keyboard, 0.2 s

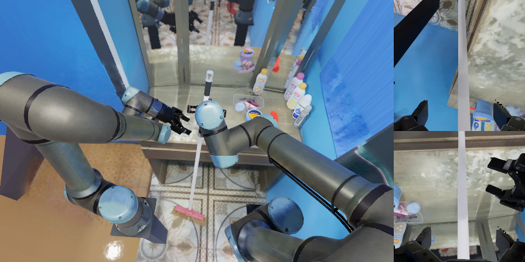R 37 654 536, 1 74 67, -99 -8 9, 88. L -35 798 553, 79 61 -8, -10 25 96, 88. Camera 939, 0 83 55, 100 0 0

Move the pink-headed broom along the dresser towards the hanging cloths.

R> f12 w11 L> d13 f10 s1
